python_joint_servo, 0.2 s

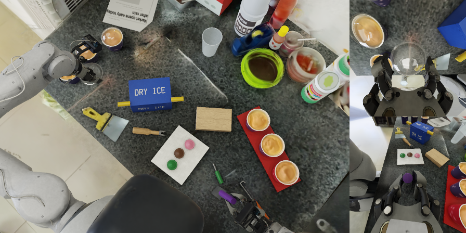R joints 45 10 -60 -123 -41 -49 -4, 279 -166 160, 14 92 -37, 99 -14 3, 22. L joints 5 3 -3 -99 0 -3 -60, 385 506 120, 31 -4 -95, -13 -99 0, 86. Camera 182 -13 1174, 22 15 -97, 56 -83 0
right.servo_j([0.787, 0.175, -1.051, -2.154, -0.718, -0.847, -0.062])
right.gripper.move(0.022)
left.servo_j([0.096, 0.049, -0.061, -1.723, -0.004, -0.048, -1.050])
left.gripper.move(0.086)

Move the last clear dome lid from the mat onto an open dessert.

right.servo_j([0.708, 0.172, -1.087, -2.101, -0.871, -0.824, -0.306])
right.gripper.move(0.015)
left.servo_j([0.101, 0.081, -0.052, -1.648, -0.012, -0.114, -1.037])
left.gripper.move(0.080)
